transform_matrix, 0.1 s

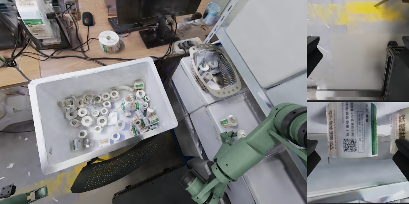R 296 -385 334, 26 -90 -36, 96 27 2, 74. L 404 454 251, -3 0 -100, -1 -100 0, 75. Camera 424 89 880, 27 -28 -92, -35 -92 17
right matrix: -0.078 0.961 0.264 0.296 0.349 0.274 -0.896 -0.385 -0.934 0.023 -0.357 0.334; gripper: 0.074
left matrix: 1.000 -0.005 -0.025 0.404 -0.005 -1.000 0.004 0.454 -0.025 -0.003 -1.000 0.251; gripper: 0.075

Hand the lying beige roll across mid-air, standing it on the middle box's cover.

right matrix: -0.009 0.953 0.301 0.321 0.461 0.271 -0.845 -0.357 -0.887 0.131 -0.442 0.371; gripper: 0.075
left matrix: 1.000 -0.004 -0.025 0.404 -0.004 -1.000 0.003 0.454 -0.025 -0.003 -1.000 0.252
